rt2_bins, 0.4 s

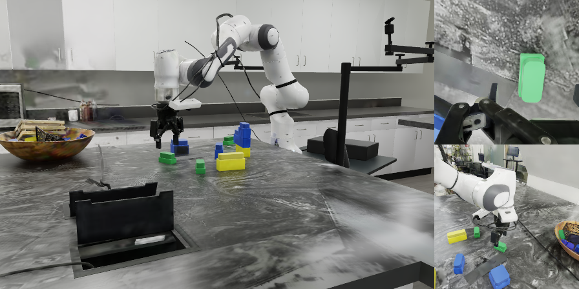R 653 -81 59, -1 0 -100, 100 10 -1, 88. Camera 1552 961 325, -73 -65 -18, -67 75 1

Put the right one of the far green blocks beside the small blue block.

0 128 127 115 128 128 125 0
